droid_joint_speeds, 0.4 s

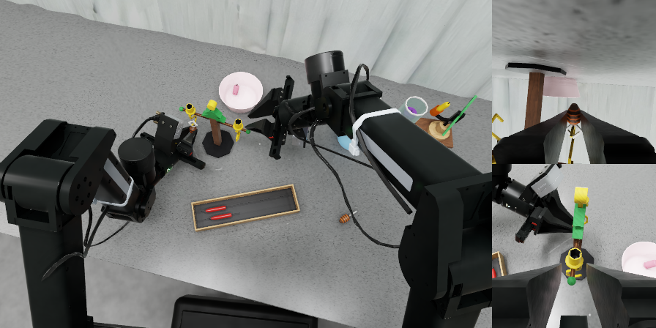R joints 19 127 96 -29 -43 126, 451 26 168, 10 77 -64, 99 -11 1, 25. L joints -3 136 43 73 20 3, 465 171 58, 85 -38 -35, 38 92 -7, 16. Camera 133 12 743, 36 2 -93, 11 -99 2

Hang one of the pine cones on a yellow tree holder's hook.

[0.00, 0.00, 0.00, 0.00, 0.00, 0.00, 0.69, 0.00, 0.07, 0.02, 0.05, 0.00, 0.00, 1.00]
